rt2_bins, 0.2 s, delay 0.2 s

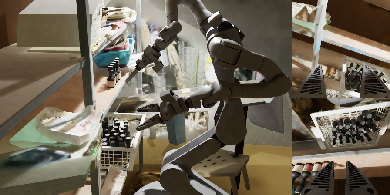R 462 -109 82, 65 -6 -76, 11 99 1, 36. L 349 252 2, 92 -2 -39, 11 -94 31, 119. Camera 113 1715 652, 13 -93 -34, -99 -14 0

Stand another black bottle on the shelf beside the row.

0 118 161 101 128 129 141 176 128 128 128 128 128 128 2
